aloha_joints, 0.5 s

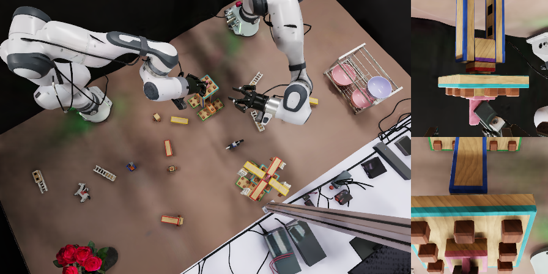R joints 11 2 48 -132 71 156 81, 292 30 277, -6 70 -71, -99 -10 -2, 6. L joints -34 41 16 -83 -63 64 -42, 408 113 284, -82 -52 -24, 54 -84 1, 49. Camera 724 -233 1329, -19 12 -97, 53 85 0
[-0.598, 0.711, 0.287, -1.456, -1.106, 1.116, -0.735, 0.56, 0.191, 0.034, 0.838, -2.302, 1.241, 2.725, 1.421, 0.07]

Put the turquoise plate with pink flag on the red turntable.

[-0.598, 0.711, 0.287, -1.456, -1.106, 1.116, -0.735, 0.55, 0.193, 0.041, 0.838, -2.302, 1.251, 2.735, 1.410, 0.00]
